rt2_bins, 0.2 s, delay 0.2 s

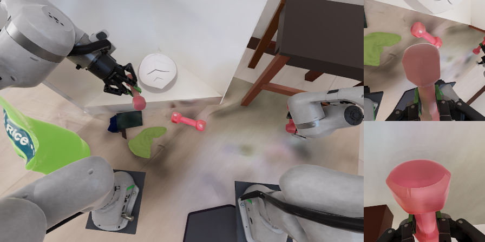R 440 -559 38, 37 -8 -92, 22 98 1, 34. L 353 224 349, -13 -53 -84, 51 -76 41, 27. Camera 63 7 824, 36 6 -93, 9 -100 -3

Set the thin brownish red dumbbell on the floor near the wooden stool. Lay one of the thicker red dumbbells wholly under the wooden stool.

0 131 126 126 128 128 128 255 129 124 125 128 129 126 255
